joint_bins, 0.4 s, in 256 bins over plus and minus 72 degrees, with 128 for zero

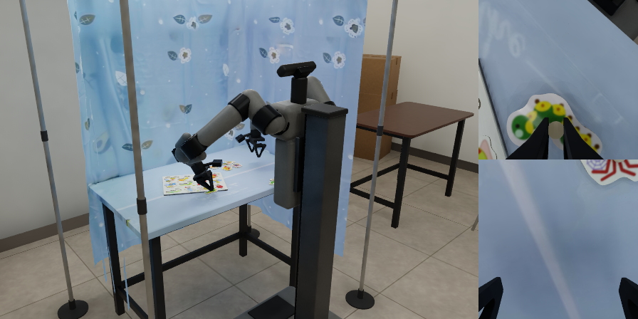R joints -40 42 -42 -89 -25 46 -78, 514 -269 81, 0 0 -100, 94 -33 0, 88. L joints -31 52 -46 -96 -11 -26 -82, 359 141 44, -37 -34 -87, -68 74 0, 11. Camera -1060 1173 820, 72 -61 -34, -65 -76 0

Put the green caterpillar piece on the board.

128 128 128 128 128 128 128 254 127 128 125 132 127 125 131 14
